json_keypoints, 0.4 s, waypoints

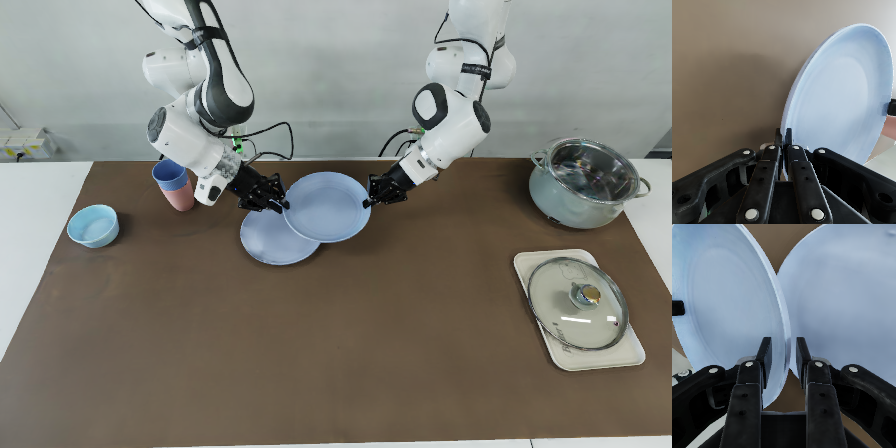R 433 -134 130, -4 62 -79, 6 -78 -62, 22. L 414 82 114, 2 -62 -79, 8 -78 61, 4. Camera 1043 -36 899, -58 4 -81, 3 100 2
{"right": {"points": [437.7, -208.2, 224.9, 431.8, -117.7, 143.5, 434.5, -150.9, 117.4]}, "left": {"points": [411.6, 156.1, 209.0, 415.4, 72.6, 121.9, 413.4, 91.8, 106.9]}}

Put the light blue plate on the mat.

{"right": {"points": [436.9, -208.0, 223.0, 429.9, -117.6, 141.5, 432.4, -150.9, 115.4]}, "left": {"points": [408.1, 151.9, 215.2, 411.1, 70.5, 126.5, 409.4, 86.2, 114.3]}}
